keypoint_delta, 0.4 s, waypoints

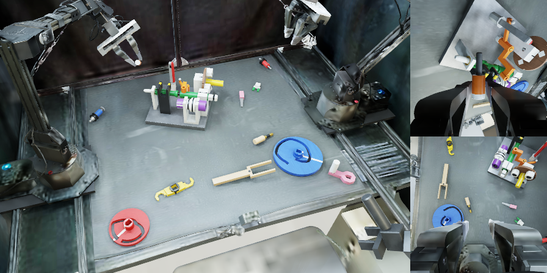R 235 514 831, -36 93 -12, -29 0 96, 28. L -229 669 943, 52 84 -14, 80 -42 42, 15. Camera 864, 0 74 67, 100 0 0

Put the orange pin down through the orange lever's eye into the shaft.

R500500500501500496499500504 L552526499526462459558444459
